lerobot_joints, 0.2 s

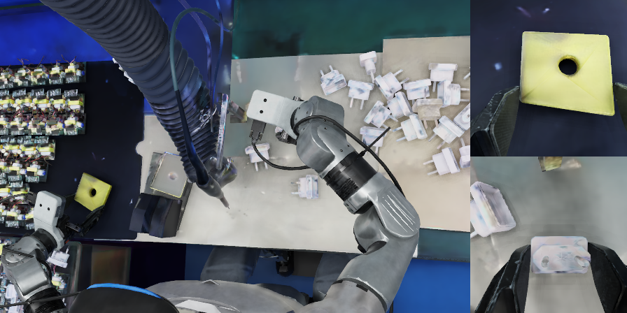R joints -50 -26 41 11 6 50 52, 317 -32 32, 14 49 -86, 96 -29 -1, 43. L joints 23 44 41 12 -9 15 -66, 159 378 26, 63 -23 -74, -33 -94 1, 69. Camera 153 -200 860, 12 30 -95, 4 -95 -29
{"right_j1.pos": -50.3, "right_j2.pos": -26.4, "right_j3.pos": 41.4, "right_j4.pos": 11.1, "right_j5.pos": 5.9, "right_j6.pos": 49.7, "right_j7.pos": 52.0, "right_grip.pos": 52, "left_j1.pos": 22.6, "left_j2.pos": 43.8, "left_j3.pos": 41.2, "left_j4.pos": 12.0, "left_j5.pos": -8.9, "left_j6.pos": 15.0, "left_j7.pos": -66.4, "left_grip.pos": 84}

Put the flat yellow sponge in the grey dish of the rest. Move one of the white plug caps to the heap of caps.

{"right_j1.pos": -50.4, "right_j2.pos": -26.6, "right_j3.pos": 41.0, "right_j4.pos": 11.1, "right_j5.pos": 6.1, "right_j6.pos": 49.6, "right_j7.pos": 52.2, "right_grip.pos": 44, "left_j1.pos": 22.5, "left_j2.pos": 44.2, "left_j3.pos": 41.7, "left_j4.pos": 12.4, "left_j5.pos": -9.5, "left_j6.pos": 14.4, "left_j7.pos": -66.9, "left_grip.pos": 77}
